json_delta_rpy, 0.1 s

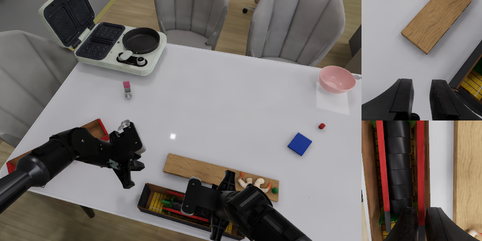R 256 -51 94, 22 20 -95, 97 -6 22, 5. L 318 169 119, 28 -42 -86, -83 -56 0, 13. Camera 105 -3 695, 54 12 -83, 22 -97 0

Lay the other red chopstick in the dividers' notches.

{"right": {"position": {"x": -0.1, "y": -0.2, "z": -2.8}, "grip": 0.00}}
